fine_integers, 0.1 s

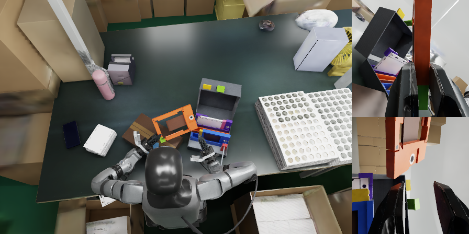R 263 -141 177, 87 37 33, -36 3 93, 29. L 283 52 178, 53 -80 29, -69 -21 69, 14. Camera -131 -30 1120, 47 0 -88, -5 -100 -2
26317,-14097,17684,6709,12320,15450,2944,28306,5239,17758,13645,-1227,11477,1383

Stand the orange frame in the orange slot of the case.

26014,-14027,17572,6727,12470,15533,2986,27803,4714,17980,13435,-260,10596,0
